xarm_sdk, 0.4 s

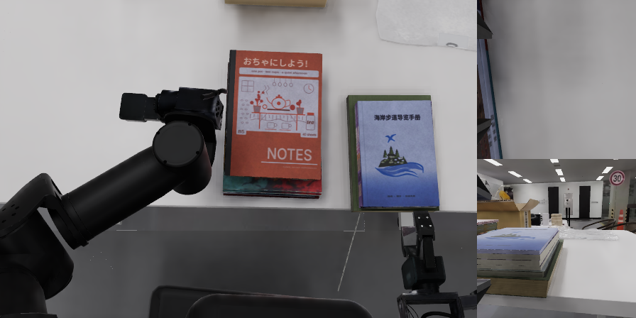R 291 -282 78, 97 12 -21, -20 -3 -98, 80. L 433 116 68, 11 -10 -99, 99 -3 11, 80. Camera 138 31 1152, 22 2 -98, 9 -100 0
right.set_servo_cartesian([290.6, -282.2, 77.6, -101.8, -0.1, -83.0])
right.set_gripper_position(636)
left.set_servo_cartesian([433.0, 116.0, 68.5, 173.6, 5.6, 87.7])
left.set_gripper_position(639)

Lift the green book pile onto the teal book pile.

right.set_servo_cartesian([300.2, -305.5, 78.2, -105.2, -0.6, -80.7])
right.set_gripper_position(640)
left.set_servo_cartesian([402.3, 87.9, 105.6, 164.3, 6.6, 81.3])
left.set_gripper_position(645)
